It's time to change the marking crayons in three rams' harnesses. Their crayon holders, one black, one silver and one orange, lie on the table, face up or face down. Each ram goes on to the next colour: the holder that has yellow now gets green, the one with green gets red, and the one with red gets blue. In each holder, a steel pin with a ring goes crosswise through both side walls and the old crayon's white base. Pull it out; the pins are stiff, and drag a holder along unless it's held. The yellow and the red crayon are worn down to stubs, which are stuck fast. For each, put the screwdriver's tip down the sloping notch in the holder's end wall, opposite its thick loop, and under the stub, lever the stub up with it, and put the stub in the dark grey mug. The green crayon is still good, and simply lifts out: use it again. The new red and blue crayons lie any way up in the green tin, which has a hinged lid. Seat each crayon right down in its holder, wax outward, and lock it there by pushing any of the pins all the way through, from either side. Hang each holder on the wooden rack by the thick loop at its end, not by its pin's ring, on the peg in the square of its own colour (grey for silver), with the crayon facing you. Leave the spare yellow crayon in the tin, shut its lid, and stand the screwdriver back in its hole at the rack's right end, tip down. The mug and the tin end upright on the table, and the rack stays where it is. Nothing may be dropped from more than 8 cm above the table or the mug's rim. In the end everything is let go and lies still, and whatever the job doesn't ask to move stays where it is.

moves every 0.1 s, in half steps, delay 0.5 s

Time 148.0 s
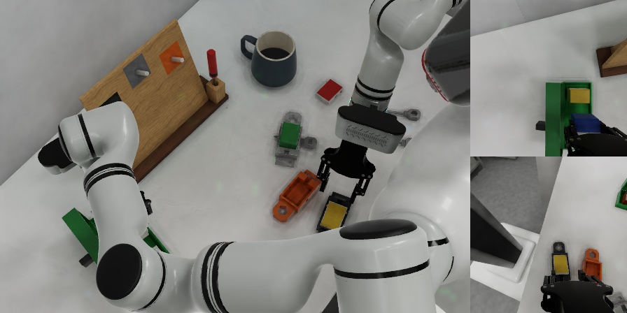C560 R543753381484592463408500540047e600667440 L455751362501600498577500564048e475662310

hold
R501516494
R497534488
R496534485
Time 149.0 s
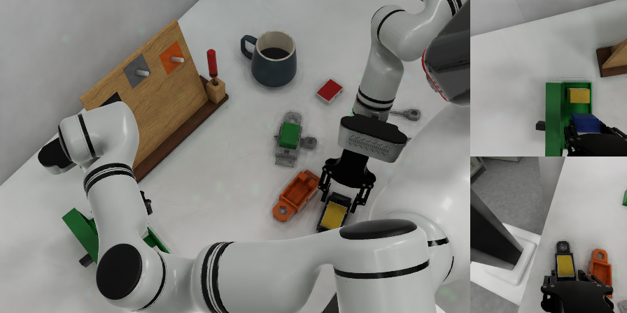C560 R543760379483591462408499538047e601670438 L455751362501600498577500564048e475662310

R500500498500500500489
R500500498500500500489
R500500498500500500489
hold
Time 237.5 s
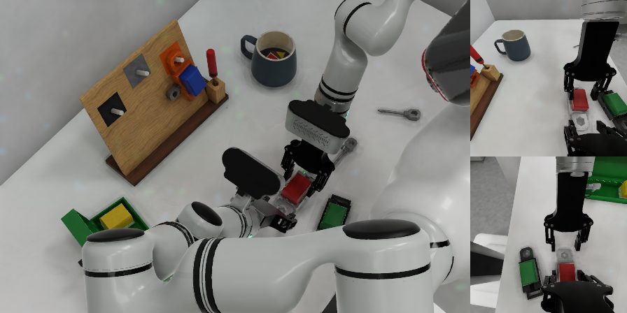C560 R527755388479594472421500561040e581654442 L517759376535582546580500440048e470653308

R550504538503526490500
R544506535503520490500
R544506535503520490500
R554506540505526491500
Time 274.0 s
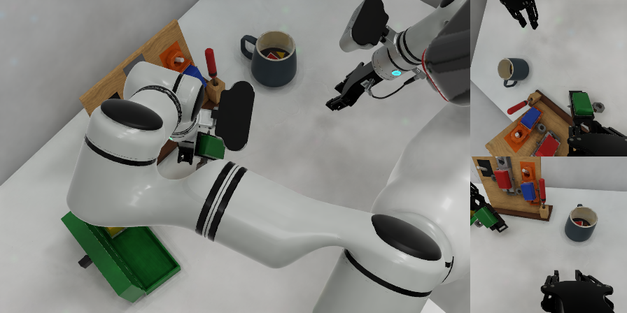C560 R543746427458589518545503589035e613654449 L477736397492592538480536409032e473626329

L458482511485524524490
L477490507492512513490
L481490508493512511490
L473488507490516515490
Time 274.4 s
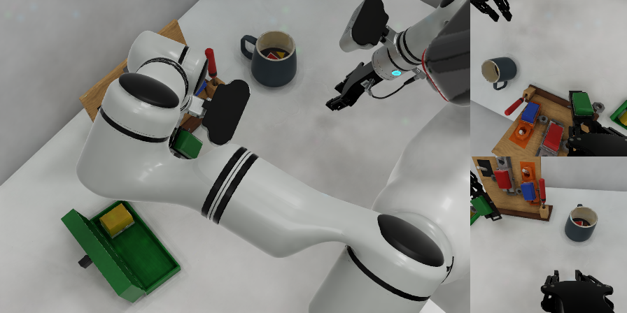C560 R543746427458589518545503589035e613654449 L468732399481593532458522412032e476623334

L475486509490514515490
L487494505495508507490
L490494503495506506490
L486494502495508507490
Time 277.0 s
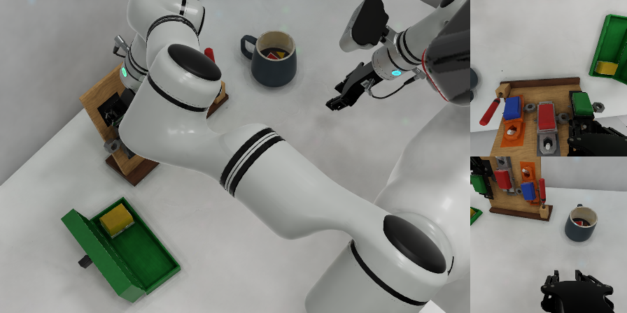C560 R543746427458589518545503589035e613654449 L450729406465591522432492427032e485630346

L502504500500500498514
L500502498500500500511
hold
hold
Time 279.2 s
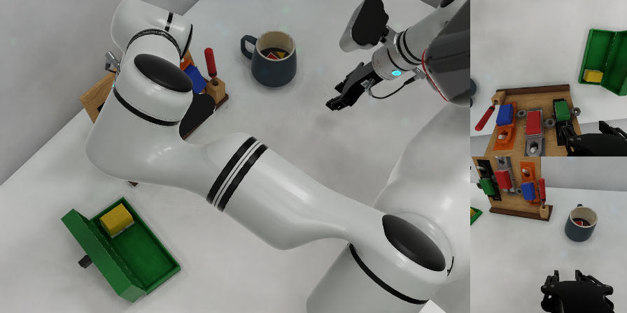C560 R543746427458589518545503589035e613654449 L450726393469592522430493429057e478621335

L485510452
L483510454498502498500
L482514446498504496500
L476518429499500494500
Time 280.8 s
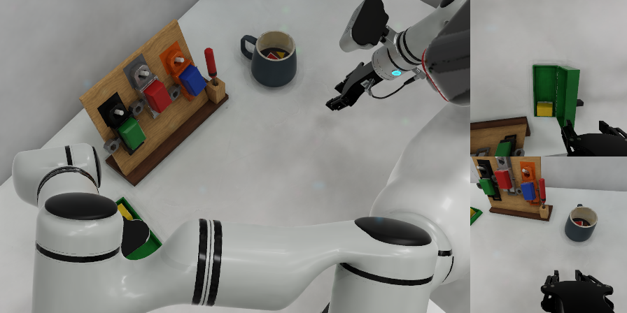C560 R543746427458589518545503589035e613654449 L433737349480596521423498436058e467624301

L484512484
L491510487
L495508491
L493506493498500498500
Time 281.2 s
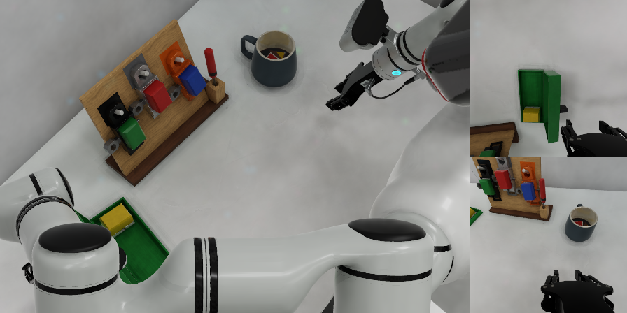C560 R543746427458589518545503589035e613654449 L429740344481596521423499436058e467628297

L495508493
L495508493
L495508493
L496504496500500498500
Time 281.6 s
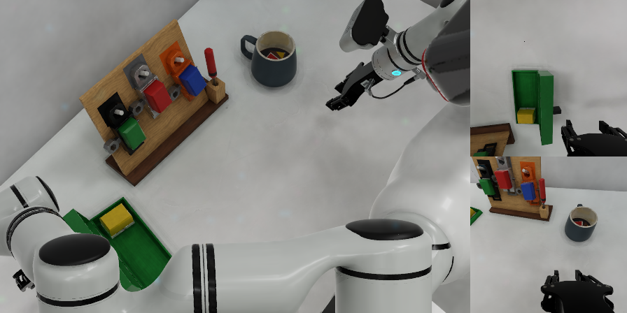C560 R543746427458589518545503589035e613654449 L426741341482596521424500435058e466630296

hold
hold
L504502500
hold
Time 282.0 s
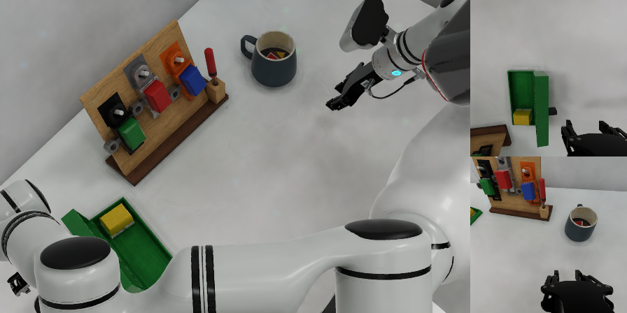C560 R543746427458589518545503589035e613654449 L423742339482596520424499436058e466632296

hold
hold
hold
L506522505
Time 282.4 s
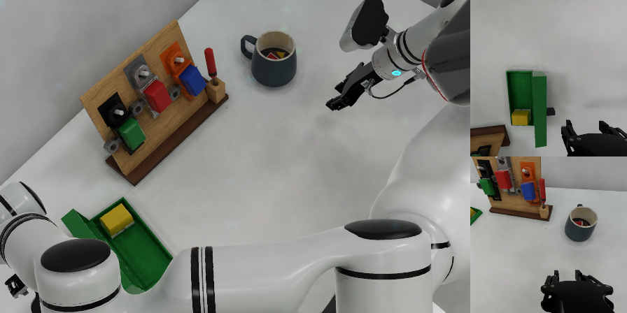C560 R543746427458589518545503589035e613654449 L424743339483597520423500436058e466634297

L511544509
L513540508
L511524507
L507508507
L507502509
L512488515
L518480520
L521474525
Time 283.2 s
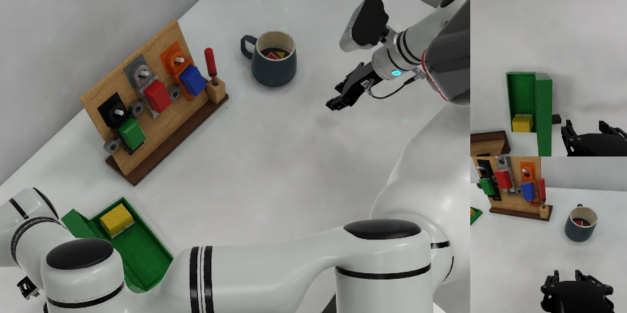C560 R543746427458589518545503589035e613654449 L426749341484597520424501435058e466637298

L523472527
L523476527
L523480527
L525484529
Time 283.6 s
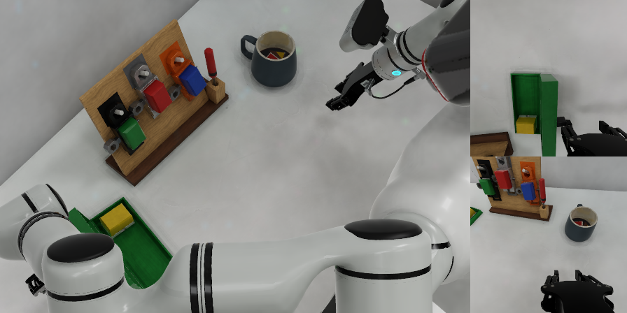C560 R543746427458589518545503589035e613654449 L429748343484597520424500435058e466635300

L527488531
L527494529
L529498531
L531504532
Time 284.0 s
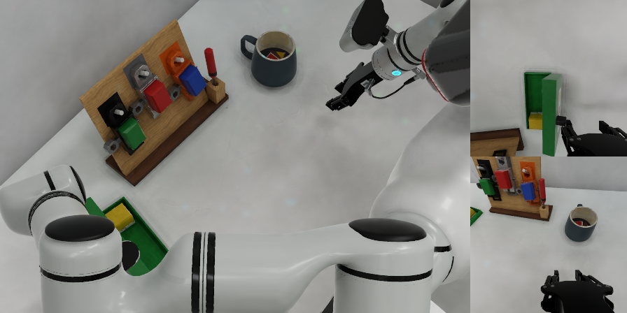C560 R543746427458589518545503589035e613654449 L435744348484597520424501435058e466630302

L531510532
L527514527
L525516525
L522518521
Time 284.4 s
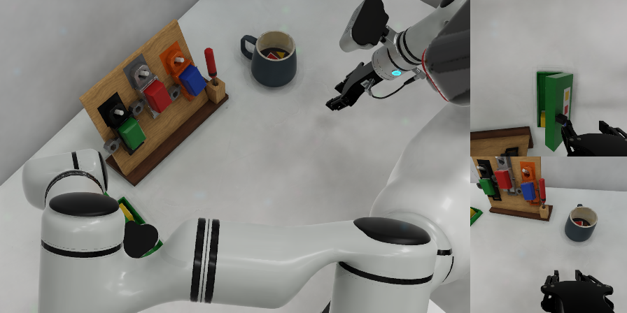C560 R543746427458589518545503589035e613654449 L441743353484597520424500435058e467627306

L522518519
L511492511
L503466506
L494452503
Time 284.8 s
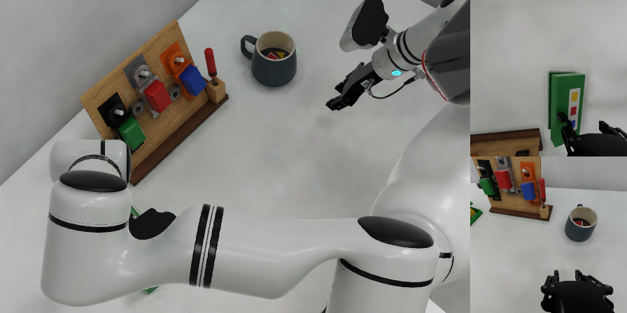C560 R543746427458589518545503589035e613654449 L447746358483597520424500435058e467628311

L494452501
L494470501
L494490499
L498498500
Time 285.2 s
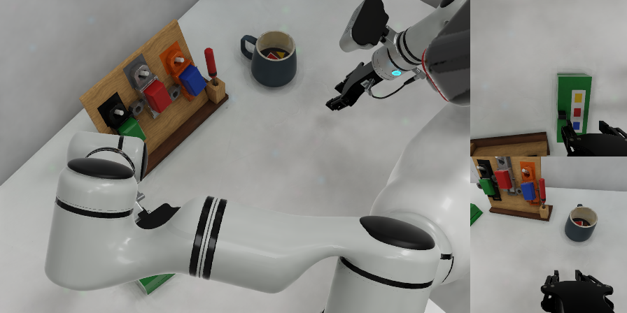C560 R543746427458589518545503589035e613654449 L451745361484597520423501436058e468627314

hold
hold
hold
hold
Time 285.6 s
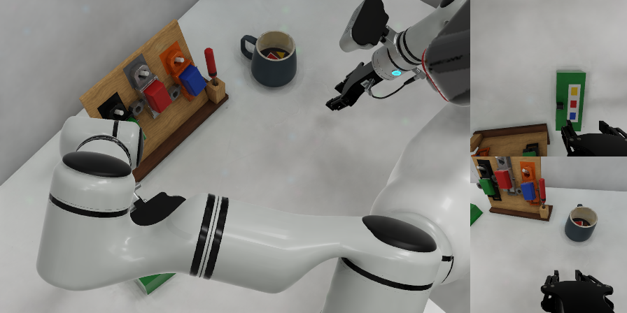C560 R543746427458589518545503589035e613654449 L450740361484597520424500436058e468623312

hold
hold
hold
hold
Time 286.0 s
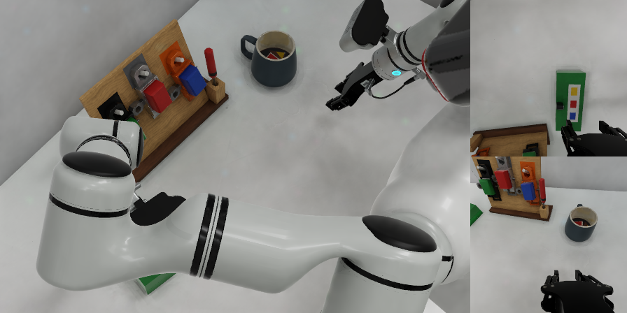C560 R543746427458589518545503589035e613654449 L450739361484597520423500436058e468623312

hold
hold
hold
hold
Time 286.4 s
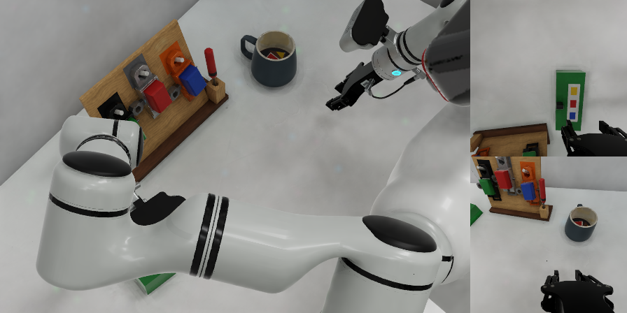C560 R543746427458589518545503589035e613654449 L450739361483597520423500436058e468622312

done
